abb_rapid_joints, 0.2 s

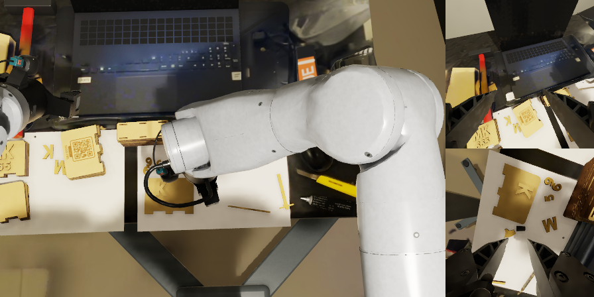R joints 12 -93 -50 -93 77 36 18, 317 33 48, 0 0 -100, 96 27 0, 31. L joints 69 -16 -59 -112 -90 52 19, 449 284 183, 52 -18 -83, -29 -96 2, 83. Camera 104 2 1092, 25 -1 -97, -3 -100 0
T_ROB_R: MoveAbsJ [12.1,-93.0,-50.4,-92.7,77.0,36.1,18.3], vmax, fine, tool0;
T_ROB_R: g_MoveTo 31.4;
T_ROB_L: MoveAbsJ [68.7,-15.7,-59.1,-111.7,-90.2,51.9,18.8], vmax, fine, tool0;
T_ROB_L: g_MoveTo 82.6;

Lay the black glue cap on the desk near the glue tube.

T_ROB_R: MoveAbsJ [11.6,-94.5,-50.3,-90.9,76.4,35.8,19.4], vmax, fine, tool0;
T_ROB_R: g_MoveTo 32.2;
